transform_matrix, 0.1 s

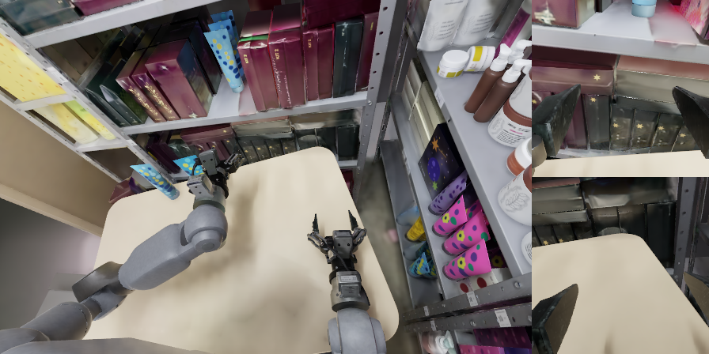R 424 -209 88, 95 14 -26, 15 -99 1, 88. L 584 114 203, 96 18 -20, 20 -98 4, 76. Camera 148 -206 728, 51 27 -82, 14 -96 -23
right matrix: 0.259 0.153 0.954 0.424 0.052 -0.988 0.144 -0.209 0.965 0.012 -0.263 0.088; gripper: 0.088
left matrix: 0.189 0.195 0.962 0.584 0.074 -0.980 0.184 0.114 0.979 0.037 -0.200 0.203; gripper: 0.076

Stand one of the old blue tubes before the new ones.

left matrix: 0.207 0.201 0.958 0.557 0.073 -0.979 0.190 0.120 0.976 0.030 -0.217 0.177; gripper: 0.075
